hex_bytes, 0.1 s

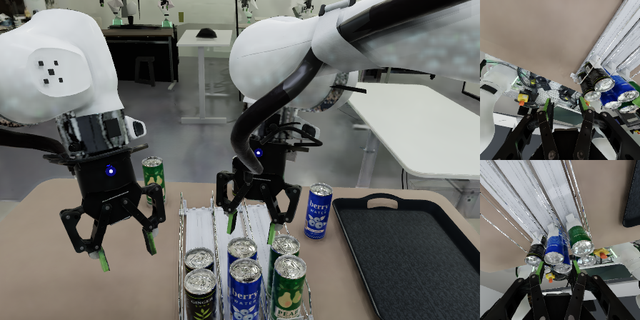R 27 384 452, -11 94 -31, 95 1 -32, 62. L -159 376 384, 20 94 -27, 83 -2 56, 62. Camera 554, 1 47 88, 100 -2 0

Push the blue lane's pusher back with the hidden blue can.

7EB7E08098137E28294187E37FB80D7F27E17D7432
